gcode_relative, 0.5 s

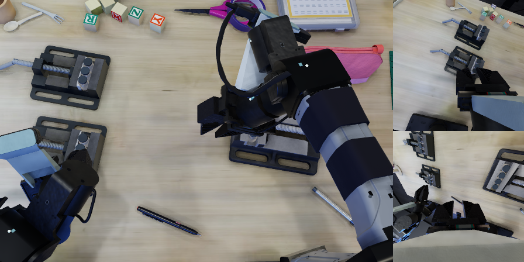R 260 -81 170, 3 48 -88, 0 -88 -48, 31. L 230 195 92, 75 13 -65, 26 -96 10, 31. Camera 8 -2 859, 33 -7 -94, -1 -100 7

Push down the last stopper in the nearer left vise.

T1 G91 G1 X0.0 Y0.0 Z0.0 A0.0 B0.0 C0.0 S31.7
T2 G91 G1 X-31.2 Y6.8 Z24.6 A4.6 B6.0 C0.3 S31.9
